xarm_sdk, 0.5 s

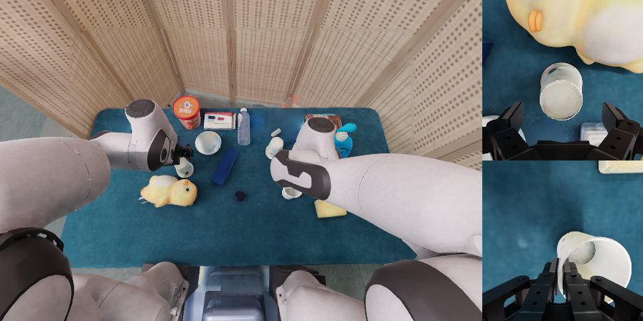R 394 -208 90, -17 0 -99, -98 -8 17, 5. L 439 246 124, -1 0 -100, -16 99 0, 80. Camera 150 -13 871, 37 1 -93, 6 -100 1
right.set_servo_cartesian([393.9, -207.6, 90.2, 170.2, 0.8, -85.5])
right.set_gripper_position(49)
left.set_servo_cartesian([439.3, 245.8, 123.5, 179.9, -0.5, -170.6])
left.set_gripper_position(797)

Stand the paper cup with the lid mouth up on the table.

right.set_servo_cartesian([402.3, -210.3, 85.6, 170.8, -0.1, -85.7])
right.set_gripper_position(3)
left.set_servo_cartesian([439.5, 245.8, 123.7, 179.9, -0.4, -170.6])
left.set_gripper_position(800)
